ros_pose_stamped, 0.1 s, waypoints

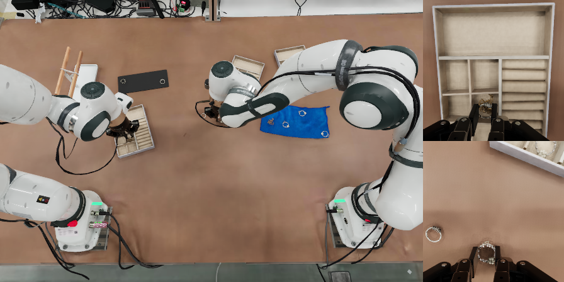R 379 -19 18, 0 0 -100, 2 -100 0, 26. L 296 374 39, -1 1 -100, 30 -95 -1, 21. Camera -113 14 1035, 35 1 -93, -1 -100 -1
right_pose: {position: {x: 0.3786, y: -0.0194, z: 0.0180}, orientation: {x: 1.000, y: 0.009, z: -0.002, w: 0.001}}
right_gripper: {position: 0.0261}
left_pose: {position: {x: 0.2964, y: 0.3735, z: 0.0388}, orientation: {x: -0.989, y: -0.151, z: 0.003, w: 0.003}}
left_gripper: {position: 0.0212}

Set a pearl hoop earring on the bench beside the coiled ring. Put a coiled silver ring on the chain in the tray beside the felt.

right_pose: {position: {x: 0.3794, y: -0.0191, z: 0.0179}, orientation: {x: 1.000, y: 0.008, z: -0.003, w: 0.001}}
right_gripper: {position: 0.0657}
left_pose: {position: {x: 0.2954, y: 0.3745, z: 0.0406}, orientation: {x: -0.989, y: -0.151, z: 0.000, w: 0.001}}
left_gripper: {position: 0.0616}
